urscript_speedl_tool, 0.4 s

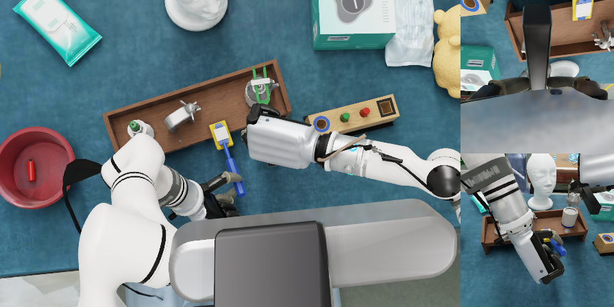R 66 874 193, -6 81 59, -99 0 -11, 17, tips -6 79 129, -6 122 136, -13 89 82, -31 89 77, -50 95 73. L 18 985 98, 76 30 57, 2 87 -49, 17, tips -6 74 128, -5 117 135, 6 83 82, 24 84 76, 43 90 74. Camera 1111, 0 99 15, 100 0 0

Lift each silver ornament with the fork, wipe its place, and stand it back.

speedl(in_tool([0.000, 0.000, 0.000, 0.00, 0.00, 0.00]), a=5) # right
rq_move(255) # right
set_thumb([0.000, 0.000, 0.000]) # right
set_index([0.000, 0.000, 0.000]) # right
set_middle([0.000, 0.000, 0.000]) # right
set_ring([0.000, 0.000, 0.000]) # right
set_little([0.000, 0.000, 0.000]) # right
speedl(in_tool([0.080, -0.015, -0.039, 0.00, 0.00, 0.00]), a=5) # left
rq_move(255) # left
set_thumb([0.000, 0.000, 0.000]) # left
set_index([0.000, 0.000, 0.000]) # left
set_middle([0.000, 0.000, 0.000]) # left
set_ring([0.000, 0.000, 0.000]) # left
set_little([0.000, 0.000, 0.000]) # left
